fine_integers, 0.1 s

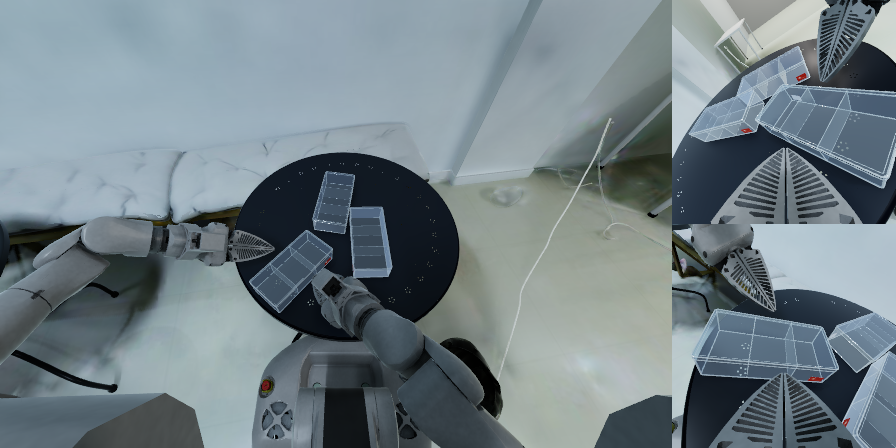R 341 66 55, 63 44 -64, 71 -65 25, 0. L 427 203 59, 28 -75 -60, -88 4 -47, 0. Base. Head 0 54. Camera 48 24 685, 59 0 -80, 0 -100 1
34089,6639,5514,-24448,-12469,-12729,0,42734,20264,5935,15835,-20585,12450,0,0,0,0,0,9415

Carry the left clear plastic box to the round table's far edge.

35246,5468,6581,-23611,-13893,-12807,0,42615,21649,8307,17360,-20419,13021,0,-1,0,5,0,9409
